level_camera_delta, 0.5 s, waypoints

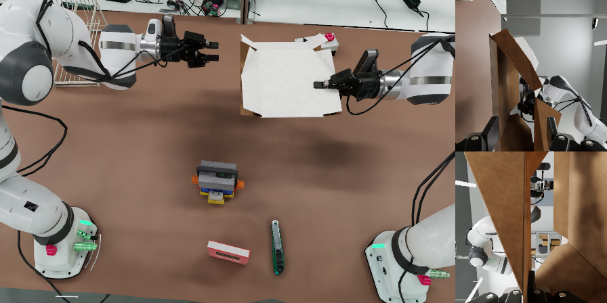R 270 792 591, -100 0 -1, 0 100 0, 4. L -31 805 730, 100 0 -6, 0 -100 1, 53. Camera 1110, 1 90 43, 100 -1 0

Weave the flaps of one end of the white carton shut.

R470438519499508500497 L500500500500500500501
